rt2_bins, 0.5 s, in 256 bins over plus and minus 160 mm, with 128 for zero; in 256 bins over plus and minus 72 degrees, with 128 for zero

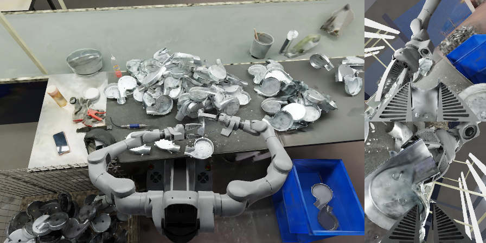R 578 -133 204, 35 92 -20, -17 27 95, 28. L 484 -123 176, 21 -97 -15, -77 -7 -64, 57. Camera -107 13 1402, 47 -1 -88, 2 -100 2

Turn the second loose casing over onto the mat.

0 130 94 173 128 128 128 191 127 125 118 138 111 114 220
